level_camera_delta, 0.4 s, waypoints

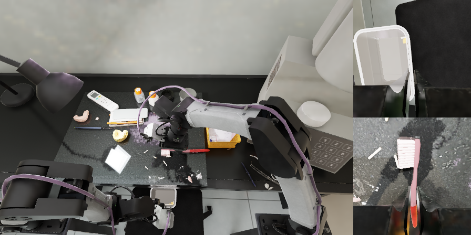R -7 645 305, -27 96 -3, 2 4 100, 9. L -88 781 123, 65 74 15, -12 31 -94, 6. Camera 663, -2 81 58, 100 2 0

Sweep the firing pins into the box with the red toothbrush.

R503477498506502506491 L500500500500500500494
